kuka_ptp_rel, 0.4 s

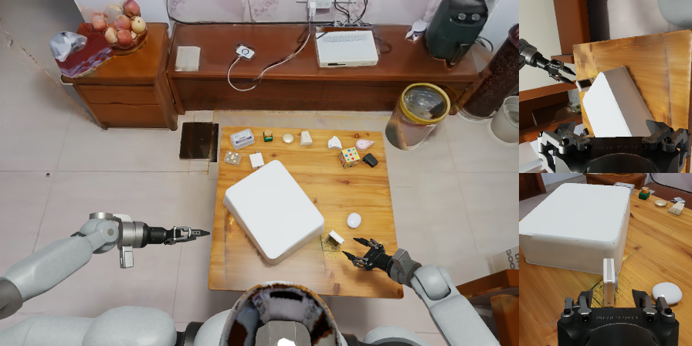R joints -101 28 29 107 31 -8 -30, 352 -267 92, 50 58 -64, 76 -65 1, 59. L joints 23 4 57 -109 65 -33 -30, 316 209 207, 19 -84 -51, 6 53 -85, 102. Camera 6 26 1298, 44 2 -90, 7 -100 1

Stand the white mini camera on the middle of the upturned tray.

R: PTP_REL {A1 11.66, A2 5.29, A3 -10.14, A4 -4.11, A5 -4.64, A6 -2.61, A7 -0.41}
R: GRIP(59.1)
L: GRIP(101.8)
